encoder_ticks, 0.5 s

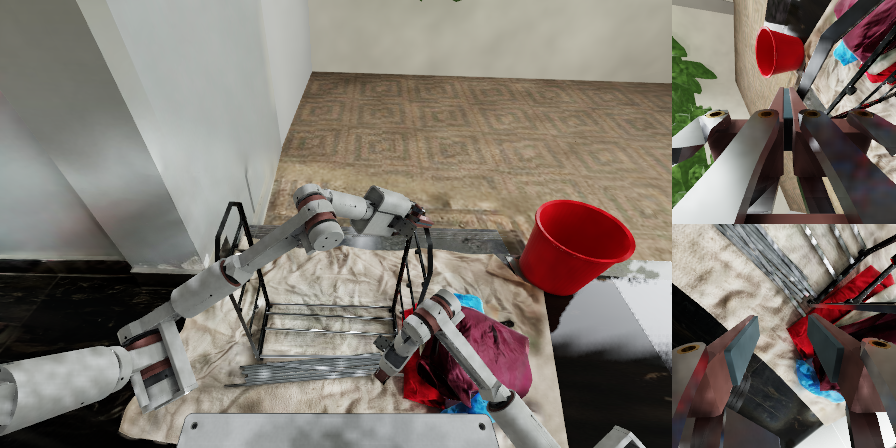R joints 116 -86 -127 -95 13 104 -9, 421 -127 246, 20 0 -98, 72 -67 14, 44. L joints -123 -102 151 -96 -17 64 79, 603 -189 560, 39 -74 -55, -26 48 -84, 0. Torso joints 101. Base. Camera 113 1 1045, 71 0 -71, 0 -100 0
3370,1074,607,970,2193,3231,1941,44,645,891,3765,959,1856,2773,2950,0,101,0,0,2048

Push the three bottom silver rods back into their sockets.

3474,1027,496,1238,2282,3086,1757,44,636,887,3767,967,1848,2791,2947,0,101,0,0,2048
